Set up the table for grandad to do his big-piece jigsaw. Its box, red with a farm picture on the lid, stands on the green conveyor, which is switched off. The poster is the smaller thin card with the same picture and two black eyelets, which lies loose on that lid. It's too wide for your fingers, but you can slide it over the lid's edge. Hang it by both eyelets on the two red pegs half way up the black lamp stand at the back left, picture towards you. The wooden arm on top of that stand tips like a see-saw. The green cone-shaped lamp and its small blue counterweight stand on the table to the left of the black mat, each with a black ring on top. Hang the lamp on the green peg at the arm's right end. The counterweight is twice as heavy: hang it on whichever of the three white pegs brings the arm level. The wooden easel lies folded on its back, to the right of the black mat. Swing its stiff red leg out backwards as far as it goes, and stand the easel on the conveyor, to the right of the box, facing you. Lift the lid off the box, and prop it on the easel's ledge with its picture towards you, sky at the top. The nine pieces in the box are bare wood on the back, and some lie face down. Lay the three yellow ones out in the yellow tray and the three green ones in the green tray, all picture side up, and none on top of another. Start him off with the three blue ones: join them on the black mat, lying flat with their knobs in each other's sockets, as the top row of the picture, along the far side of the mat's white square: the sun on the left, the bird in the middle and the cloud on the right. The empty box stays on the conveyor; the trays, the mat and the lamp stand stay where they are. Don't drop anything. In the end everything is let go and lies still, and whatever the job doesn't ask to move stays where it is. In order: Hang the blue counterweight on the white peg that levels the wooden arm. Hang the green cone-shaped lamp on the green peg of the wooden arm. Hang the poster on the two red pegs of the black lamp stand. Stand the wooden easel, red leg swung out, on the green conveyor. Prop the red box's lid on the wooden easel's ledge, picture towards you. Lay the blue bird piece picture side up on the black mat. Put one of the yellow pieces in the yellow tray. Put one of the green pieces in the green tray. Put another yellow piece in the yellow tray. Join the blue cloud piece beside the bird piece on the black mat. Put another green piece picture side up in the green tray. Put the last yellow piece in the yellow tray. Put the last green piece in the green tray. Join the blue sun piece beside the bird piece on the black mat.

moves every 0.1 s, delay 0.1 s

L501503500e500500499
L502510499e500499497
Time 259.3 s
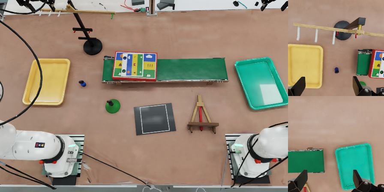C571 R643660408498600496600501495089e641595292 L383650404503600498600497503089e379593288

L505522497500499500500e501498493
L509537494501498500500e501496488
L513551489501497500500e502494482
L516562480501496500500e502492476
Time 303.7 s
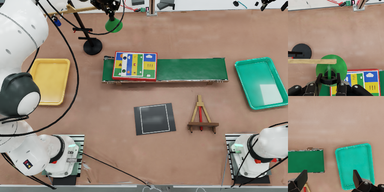C571 R643660408498600496600501495089e641595292 L455664415502598522600500490031e401599293

L501522510
L501521510
L500519510
L500518510
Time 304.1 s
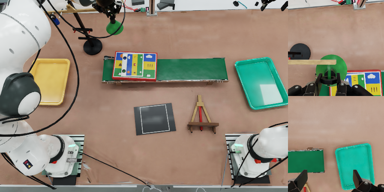C571 R643660408498600496600501495089e641595292 L455669415502598522600500490031e401599293

L500516510
L500516509
L500516509
L500514509
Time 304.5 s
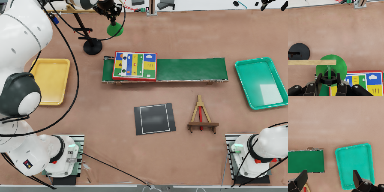C571 R643660408498600496600501495089e641595292 L455672415502597522600500490031e402599293

L501511509
L501508509
L501506509
L501506509
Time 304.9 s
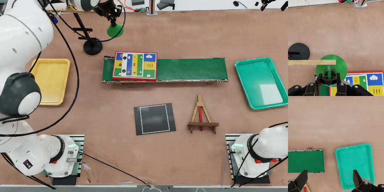C571 R643660408498600496600501495089e641595292 L454673415502597522600500490031e402599293

L501506509
L501506509
L501504508
L501501506
L502498504
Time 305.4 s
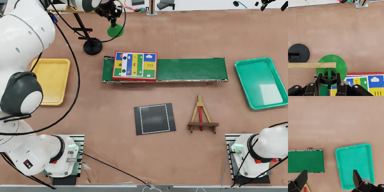C571 R643660408498600496600501495089e641595292 L454676416502597523600500491031e402600294

L502496503
L501497501
hold
hold
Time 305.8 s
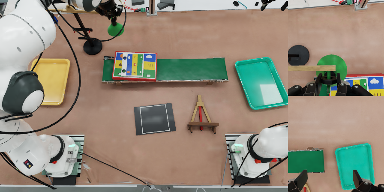C571 R643660408498600496600501495089e641595292 L455675417502597524600500491031e403600294

hold
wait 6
L500500499500500500519
L500500499500500500519
L500500499500500500519
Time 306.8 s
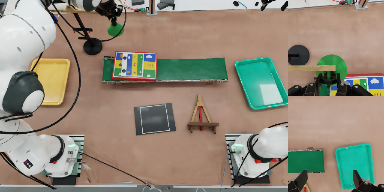C571 R643660408498600496600501495089e641595292 L455675417502597523600500491034e403600294

L500500499500500500514
hold
hold
hold
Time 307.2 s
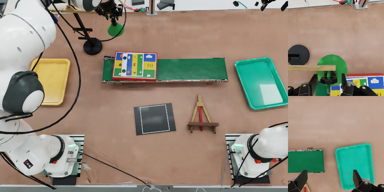C571 R643660408498600496600501495089e641595292 L455675417502597523600500490050e402600294

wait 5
L500478494
L500457488
L499447468
L498443451
L496448437
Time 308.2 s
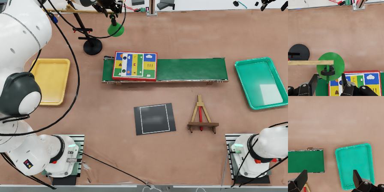C571 R643660408498600496600501495089e641595292 L456664412504597522599498490050e400598290

L493454429
L491472446
L489487465
L488499484
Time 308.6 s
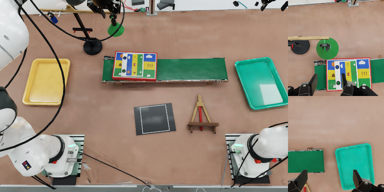C571 R643660408498600496600501495089e641595292 L457651396505597522599497490050e393593281

L489505495501499503500
L492505499502499503500
L493503501502499503500
L495500501503499502500
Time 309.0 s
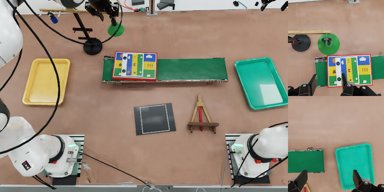C571 R643660408498600496600501495089e641595292 L455653394503598521599499490050e390591279

L498498500
L500497500
L500498499
hold
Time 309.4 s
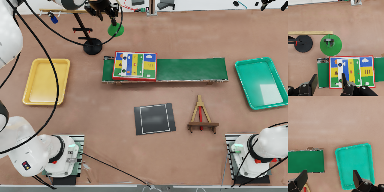C571 R643660408498600496600501495089e641595292 L455652395502597523600500490050e390591279

hold
hold
L501502501499502501500e502501502
L507507499499506502500e505502503
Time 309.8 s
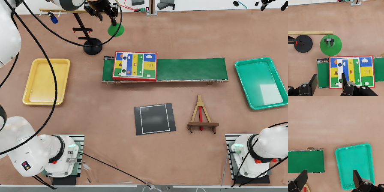C571 R643660408498600496600501495089e641595292 L455652394503597524600500490050e389591278

L515515497499512503500e509503505
L524526495498520505500e514505508
L532537494497526506500e519507512
L539546493497532508500e525509516
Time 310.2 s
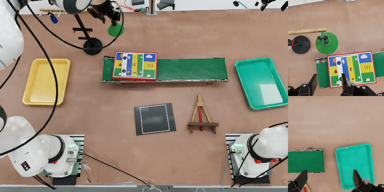C571 R643660408498600496600501495089e641595292 L458656392503597523598502479050e390591278

L545555492496537508500e529512519
L550561488495540508500e532514521
L551566485493543508500e533516522
L550569482492544507500e533517523
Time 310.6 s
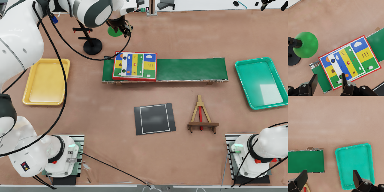C571 R643660408498600496600501495089e641595292 L470670387501598519583510445050e396593281

L548570479491545506500e532518523
L545570477490544504500e530519523
L542568474489543503500e528519522
L539564473489540501500e525519521
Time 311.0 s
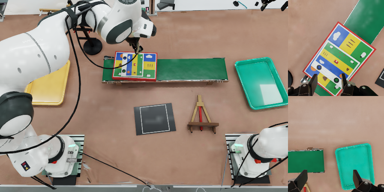C571 R643660408498600496600501495089e641595292 L483690379499599513549512414050e404597285

L535559473489537500500e523518519
L530552475490533499500e520517518
L525545478490528499500e516515516
L520536483491521498500e513513515
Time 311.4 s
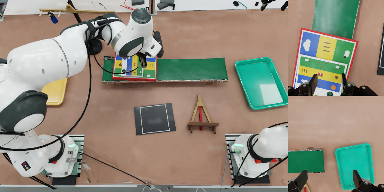C571 R643660408498600496600501495089e641595292 L493708369498600506508507401050e411601288

L515525489492514497500e509511513
L510516496494508497500e506508511
L507509500494504497500
L506506502495501497500
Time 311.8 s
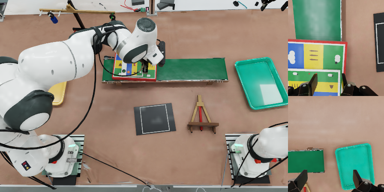C571 R643660408498600496600501495089e641595292 L496713366498600504497504400050e413603289

L506506502495500497500
L506506502495500497500
L506506501495500497500
L505505502495500497500
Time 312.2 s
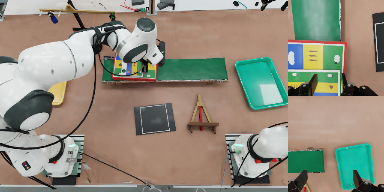C571 R643660408498600496600501495089e641595292 L496713365499600502496502400050e413603290

L505504503497500498500
L505503503
L504501501
L503500499
